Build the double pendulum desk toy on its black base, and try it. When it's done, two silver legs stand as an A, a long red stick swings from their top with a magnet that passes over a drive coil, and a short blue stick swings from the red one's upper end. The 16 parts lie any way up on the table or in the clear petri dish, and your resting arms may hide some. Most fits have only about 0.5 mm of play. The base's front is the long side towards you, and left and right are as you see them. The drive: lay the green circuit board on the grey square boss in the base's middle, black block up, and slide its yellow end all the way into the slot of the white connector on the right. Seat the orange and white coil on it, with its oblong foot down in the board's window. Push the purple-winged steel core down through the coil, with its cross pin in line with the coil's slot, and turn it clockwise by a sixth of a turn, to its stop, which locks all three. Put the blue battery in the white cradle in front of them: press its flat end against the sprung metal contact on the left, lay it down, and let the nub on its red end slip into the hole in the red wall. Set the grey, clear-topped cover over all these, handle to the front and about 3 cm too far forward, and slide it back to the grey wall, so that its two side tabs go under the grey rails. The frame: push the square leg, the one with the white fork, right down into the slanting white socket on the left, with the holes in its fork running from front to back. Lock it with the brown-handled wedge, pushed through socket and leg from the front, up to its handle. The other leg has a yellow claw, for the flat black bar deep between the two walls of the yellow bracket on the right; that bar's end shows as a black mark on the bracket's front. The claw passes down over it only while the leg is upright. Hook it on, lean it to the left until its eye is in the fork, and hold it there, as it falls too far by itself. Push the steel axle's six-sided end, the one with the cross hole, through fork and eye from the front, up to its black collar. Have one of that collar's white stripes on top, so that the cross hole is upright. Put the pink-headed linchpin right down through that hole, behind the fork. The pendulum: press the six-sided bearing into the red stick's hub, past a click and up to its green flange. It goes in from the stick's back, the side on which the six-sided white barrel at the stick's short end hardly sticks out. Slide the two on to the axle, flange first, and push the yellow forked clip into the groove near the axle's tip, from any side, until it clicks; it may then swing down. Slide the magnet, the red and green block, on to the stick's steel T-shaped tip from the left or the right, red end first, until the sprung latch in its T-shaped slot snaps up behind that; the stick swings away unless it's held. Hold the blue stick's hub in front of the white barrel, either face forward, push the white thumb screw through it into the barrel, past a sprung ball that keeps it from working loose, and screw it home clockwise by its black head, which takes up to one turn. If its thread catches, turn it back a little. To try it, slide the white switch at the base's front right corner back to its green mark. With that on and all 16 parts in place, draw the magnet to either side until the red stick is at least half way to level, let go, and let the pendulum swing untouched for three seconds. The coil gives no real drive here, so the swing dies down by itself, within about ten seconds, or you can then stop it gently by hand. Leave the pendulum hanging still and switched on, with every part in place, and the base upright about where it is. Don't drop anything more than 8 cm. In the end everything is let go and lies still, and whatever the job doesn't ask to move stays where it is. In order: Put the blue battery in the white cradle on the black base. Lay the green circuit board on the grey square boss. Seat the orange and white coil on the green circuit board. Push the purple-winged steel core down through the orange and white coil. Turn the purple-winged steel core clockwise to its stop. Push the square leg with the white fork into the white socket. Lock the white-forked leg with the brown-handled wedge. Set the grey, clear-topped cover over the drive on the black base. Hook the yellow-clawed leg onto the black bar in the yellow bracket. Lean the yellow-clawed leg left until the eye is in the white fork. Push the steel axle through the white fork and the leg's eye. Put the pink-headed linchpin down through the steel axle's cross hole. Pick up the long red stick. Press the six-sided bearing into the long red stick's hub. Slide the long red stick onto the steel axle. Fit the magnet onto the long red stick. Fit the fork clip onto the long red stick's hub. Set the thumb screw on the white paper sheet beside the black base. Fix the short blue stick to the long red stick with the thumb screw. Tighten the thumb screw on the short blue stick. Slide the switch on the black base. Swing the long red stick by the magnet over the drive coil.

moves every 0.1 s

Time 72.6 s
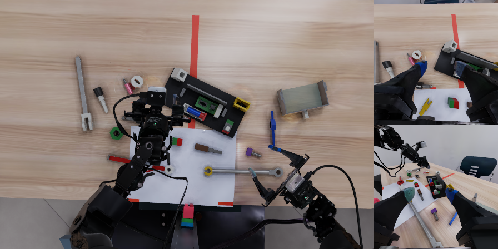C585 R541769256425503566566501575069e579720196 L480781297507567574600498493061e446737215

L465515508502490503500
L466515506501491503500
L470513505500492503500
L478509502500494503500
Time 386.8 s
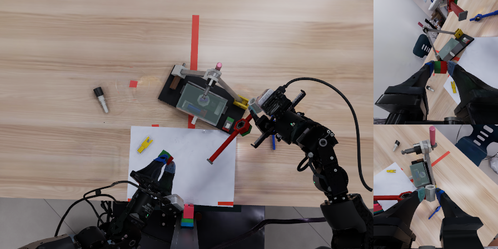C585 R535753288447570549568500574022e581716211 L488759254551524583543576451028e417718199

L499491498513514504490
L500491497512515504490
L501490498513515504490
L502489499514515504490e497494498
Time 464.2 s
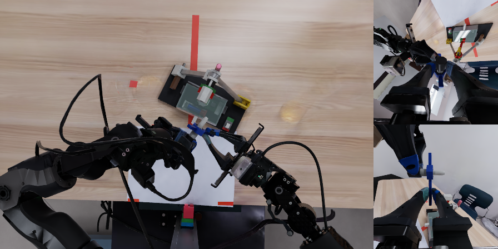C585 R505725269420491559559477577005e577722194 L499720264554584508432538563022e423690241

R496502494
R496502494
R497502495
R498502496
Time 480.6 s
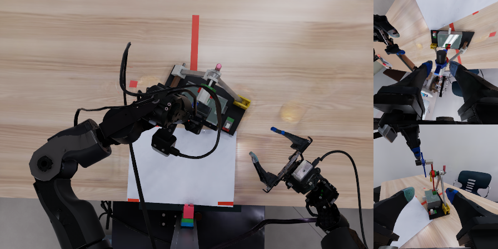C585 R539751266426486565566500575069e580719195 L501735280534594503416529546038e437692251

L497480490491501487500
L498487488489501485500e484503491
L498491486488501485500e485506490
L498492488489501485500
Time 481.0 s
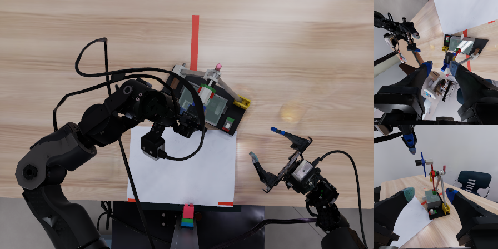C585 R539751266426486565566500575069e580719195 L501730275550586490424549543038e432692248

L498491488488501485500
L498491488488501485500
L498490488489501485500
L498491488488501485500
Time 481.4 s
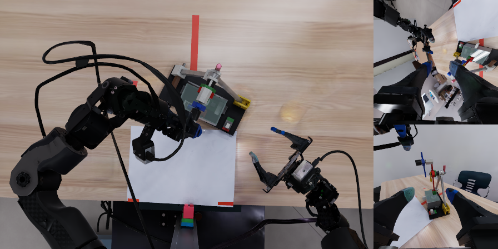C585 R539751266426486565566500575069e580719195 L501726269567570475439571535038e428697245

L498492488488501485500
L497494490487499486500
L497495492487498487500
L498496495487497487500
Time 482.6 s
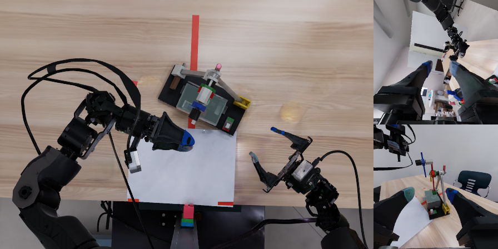C585 R539751266426486565566500575069e580719195 L501720260593500462492598480038e424710235

L498500498486495488500
L499501499485495490500
L500501498484495490500
L500500499484494490500
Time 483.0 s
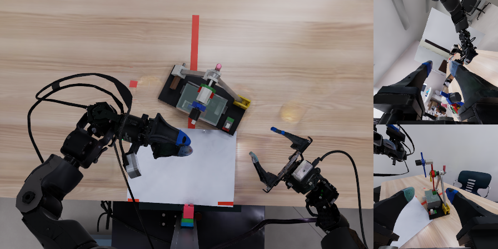C585 R539751266426486565566500575069e580719195 L500719260593478471509591460038e424714231

L501501499484494491500
L501501499484495491500
L500501499484495491500
L501501499490497495500
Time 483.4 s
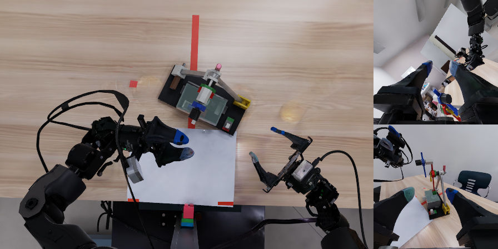C585 R539751266426486565566500575069e580719195 L500720260591460486525577441038e424718226

L501501499497499498500
hold
hold
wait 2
L500499499493497496500
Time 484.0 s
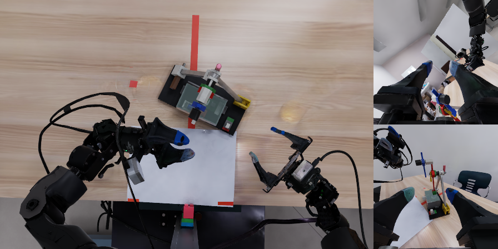C585 R539751266426486565566500575069e580719195 L500719260590458489527574439038e424719225

L500499499486495493500
L500502497484495492500
L499502498484495492500
L499502499484495492500
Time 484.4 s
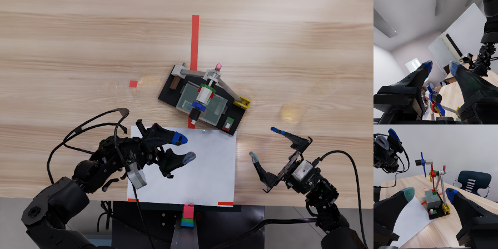C585 R539751266426486565566500575069e580719195 L500720259585448504539557428038e424722221

L500502499484495492500
L500502500483495493500
L501502500483496493500
L500503501483496493500
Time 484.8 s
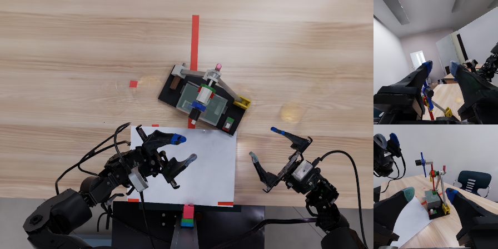C585 R539751266426486565566500575069e580719195 L500720260577442526551530419038e424724215

L500503501483496494500
L501503501483496494500
L500503501483497493500e502505484
L500503501483497493500e502505484
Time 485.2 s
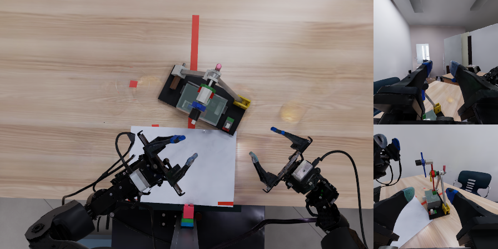C585 R539751266426486565566500575069e580719195 L500722261570443543557508418038e425726210

L500503502482496493500
L500503501482496494500
L500503501483497494500
L500504502483497493500
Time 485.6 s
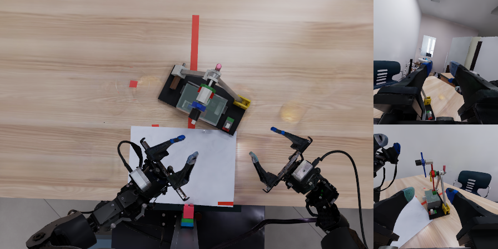C585 R539751266426486565566500575069e580719195 L500723262562450561560481423038e425726205

L500505504483497493500
L501506505483498493500
L501507507483498493500
L501509508483498493500
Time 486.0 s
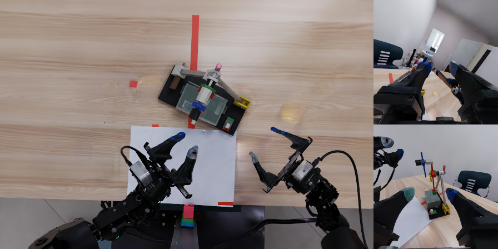C585 R539751266426486565566500575069e580719195 L499726265555462575560456433038e426727202

L501510509483498493500
L501510510483499493500
L501510510484499492500
L500510510484499492500e507505493
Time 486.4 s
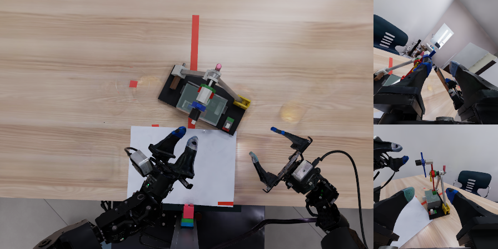C585 R539751266426486565566500575069e580719195 L499732270549479585555432451038e428729201

L501510510484499493500e507505493
L500505506491499496500
L501503505493499497500
L500506506490499496500
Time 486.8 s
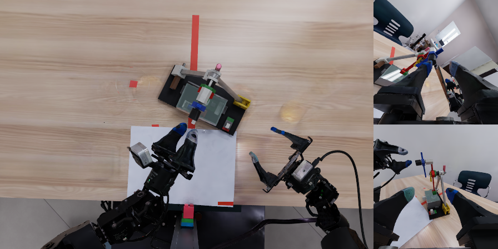C585 R539751266426486565566500575069e580719195 L499735272547488588551423462038e429730200

L500505505491499496500
L500503504494499497500
L501504504494500497500e509505490
L501505505492500497500e511506488
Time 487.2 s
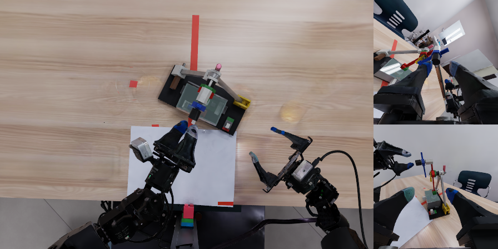C585 R539751266426486565566500575069e580719195 L500737275546498589547416474038e432732198

L499504505492499496500
L499501503496499498500
hold
hold
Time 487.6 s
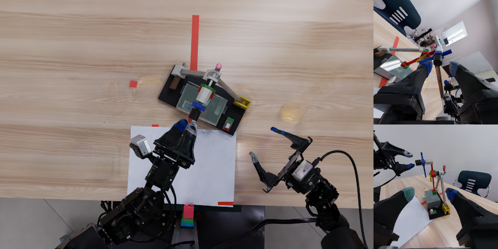C585 R539751266426486565566500575069e580719195 L499738276545501589545413478038e433733197

hold
L502503500503500500495
L503505501506499500495
L503508503507499500500
L505508503506499500500e513507497
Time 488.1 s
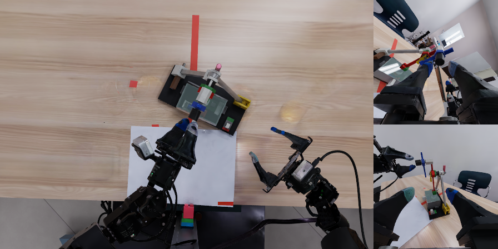C585 R539751266426486565566500575069e580719195 L500740276544494590545415472034e435734197

L503505503504499501500e512505496
L501502505
L502502506
L504500507
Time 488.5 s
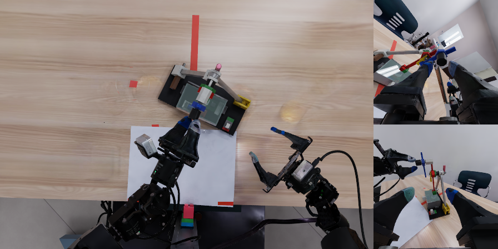C585 R539751266426486565566500575069e580719195 L502741278543493590545416471034e439735196

L504498508
L502498505
L500500503501500500466
L500500502500500500466e504501497
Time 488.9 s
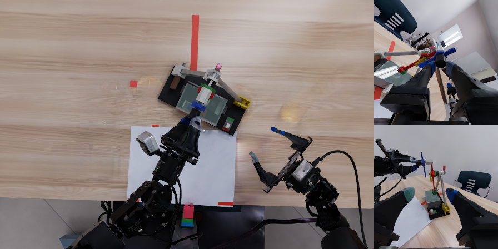C585 R539751266426486565566500575069e580719195 L502740279543492590545416471022e440736197

L500500502500500500478e504501497
L499500501501500500478
L499500500501500501478
hold
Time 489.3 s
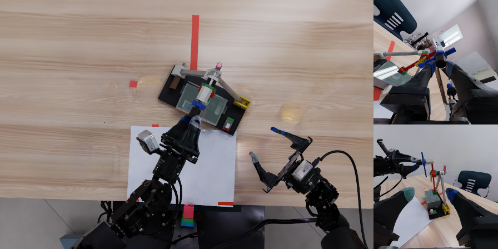C585 R539751266426486565566500575069e580719195 L503740280544492590545416470022e441736197

hold
hold
hold
L501499502501500508490
L501498503503499515490
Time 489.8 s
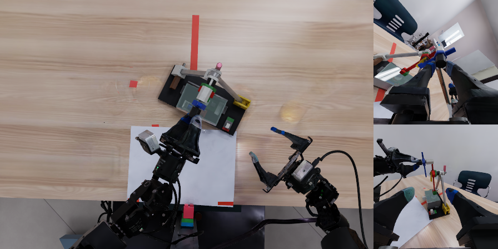C585 R539751266426486565566500575069e580719195 L503740280543493590551420469022e440736198

L500499503511498530490
L501499502519498542490
L501500501522498545490
L501500501522498546490
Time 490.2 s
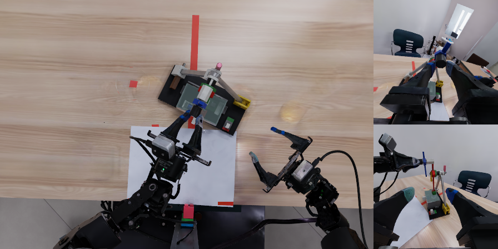C585 R539751266426486565566500575069e580719195 L503740281543495590587474457022e437735203

L501500501522498546490
L501500502522498545490e496497510
L501500501522498545490e498498505
L498500502521497544490
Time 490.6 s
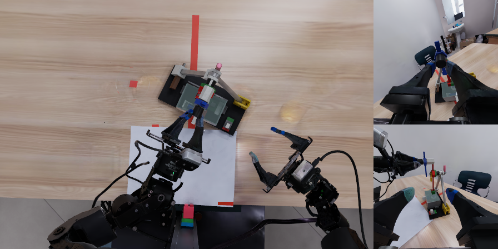C585 R539751266426486565566500575069e580719195 L503740281543495590579549464022e434733208

L500499501522497544490
L500500502522498545490e500500503
L500501501522498545490e502501499
L498501502521496544490
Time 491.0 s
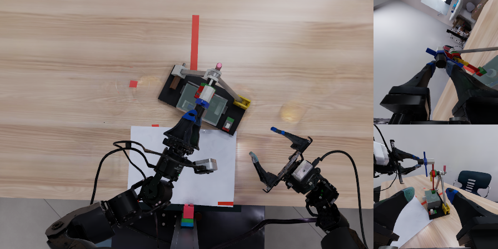C585 R539751266426486565566500575069e580719195 L503740281544494590535593489022e433732210

L500501501521496544490
L501501501522498545490
L500501501522498545490
L498501503522497546490
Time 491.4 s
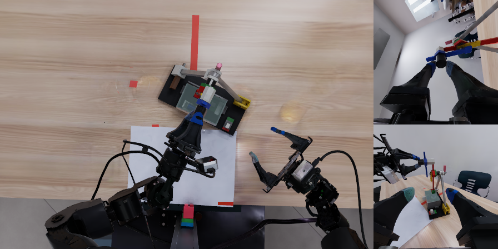C585 R539751266426486565566500575069e580719195 L503739281544494590463589525022e432731214

L498501502512498527490
L498501501503499507490
L498502501
L499502501
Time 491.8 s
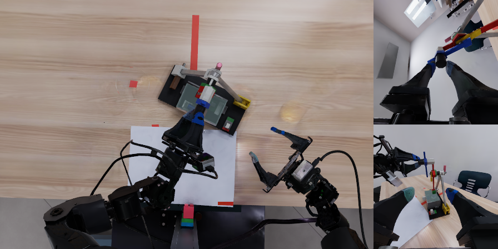C585 R539751266426486565566500575069e580719195 L503739282544494590450581530022e432729218

hold
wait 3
L497500501
L496499500
L496499500500500501516
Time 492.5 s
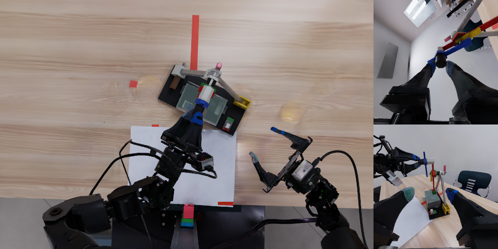C585 R539751266426486565566500575069e580719195 L502739282543494590450581530023e431729218

L498499500500500500516e497496504
L499499500500500500513e498497504
L500497500
L500497500
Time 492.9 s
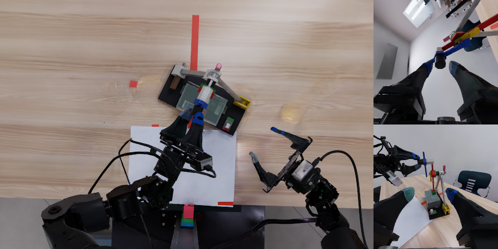C585 R539751266426486565566500575069e580719195 L502739282543495590449581529036e431728218

L500497499
L500498500
L500499500490501480500
L500499500480502459500
L501498499478502452500
L501498498478502452500
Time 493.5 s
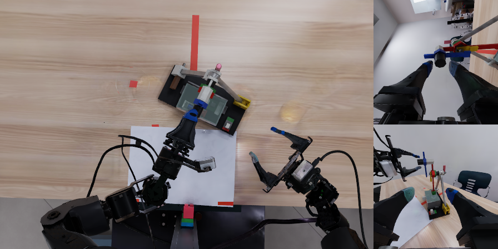C585 R539751266426486565566500575069e580719195 L501740282543496590492599509036e431729216

L502498499478502452500
L501497499478502453500
L501497499478502453500e508509480
L501496499478502452500e511511475
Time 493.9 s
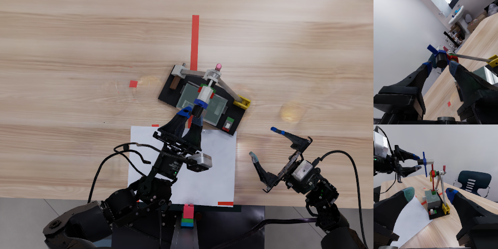C585 R539751266426486565566500575069e580719195 L502740282544497590563572471036e432731211

L500497500488500472500
L499497500498499493500
hold
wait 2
L503500500
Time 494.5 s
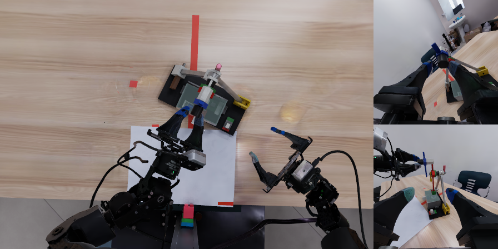C585 R539751266426486565566500575069e580719195 L502740282544496590573560467036e434733207

L506500501501499499500
L505500500501499500463
L502501500500499500463e506504494
L501501500500500500478e504503494
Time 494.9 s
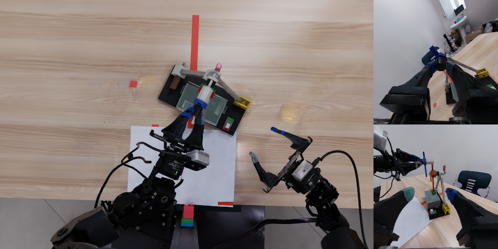C585 R539751266426486565566500575069e580719195 L503739282542494590574559469022e436734207

L500501500499500500478
L500501500500500500478
hold
hold
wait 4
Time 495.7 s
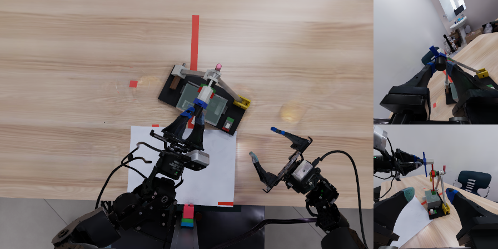C585 R539751266426486565566500575069e580719195 L503739282542494590574559469022e436734206

L499500500505499511490
L500500500510498522490
L501500500510499523490
L501500501510500522490e501500499
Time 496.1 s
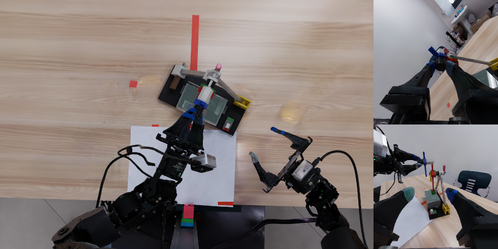C585 R539751266426486565566500575069e580719195 L504739282542494590555581480022e436734207

L499500501509500519490e501501497
L497500502507498515490
L499499501506498513490
L500499501506499512490
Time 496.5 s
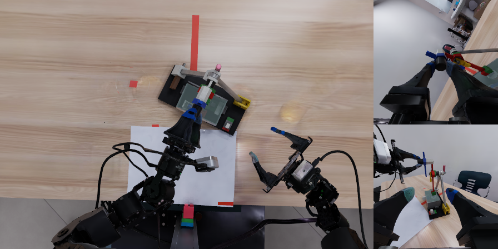C585 R539751266426486565566500575069e580719195 L503739282542494591536593490022e436734207

L501500500506500513490
L501500500506500513490
L500500501506500513490
L499500501506499514490
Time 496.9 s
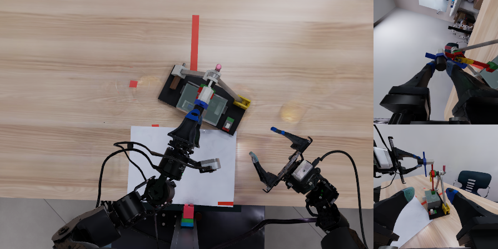C585 R539751266426486565566500575069e580719195 L504739282542494590518598498022e436734207

L499500501506499514490
L499500501506499513490
L497500502507499514490
L496499503507499514490
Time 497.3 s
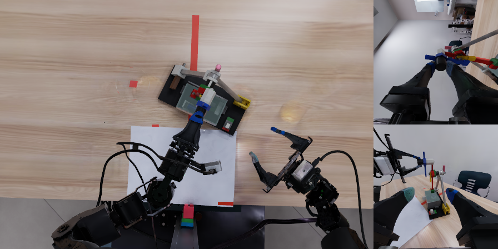C585 R539751266426486565566500575069e580719195 L505739281544494589500600506022e436734208

L500500500500500500490
L500500500500500500490
L500499500502500503490
L499499501
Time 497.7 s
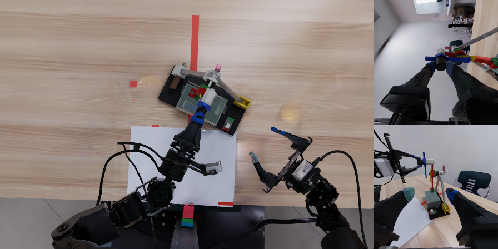C585 R539751266426486565566500575069e580719195 L505740281545494589498600507022e436734209

L498499501
L498499501
L498499502500500499490
L497499502499500498490
R497506501496504498460 L496499502499500497490
R494512502491508497460 L496499502499500497490
